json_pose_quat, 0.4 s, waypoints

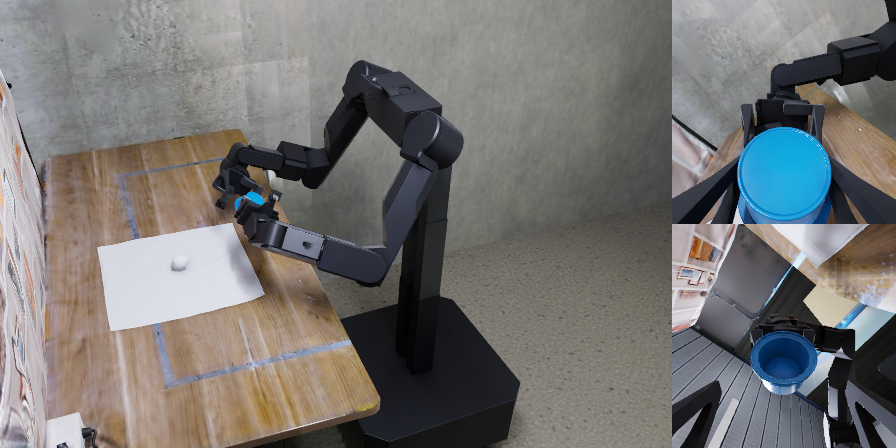R 559 -129 138, 12 99 -3, -80 8 -60, 98. L 545 -37 169, -13 -99 0, -81 11 -57, 63. Base. Camera 945 1603 1243, -31 -77 -56, -93 37 0
{"right": {"position": [0.559, -0.129, 0.138], "rotation": [0.641, -0.621, 0.359, 0.274], "gripper": 0.098}, "left": {"position": [0.545, -0.037, 0.169], "rotation": [0.368, 0.287, -0.647, 0.603], "gripper": 0.063}, "base": [0.000, 0.000, 0.000]}

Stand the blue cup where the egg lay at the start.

{"right": {"position": [0.555, -0.129, 0.142], "rotation": [0.647, -0.605, 0.370, 0.279], "gripper": 0.100}, "left": {"gripper": 0.053}, "base": [0.000, 0.000, 0.001]}
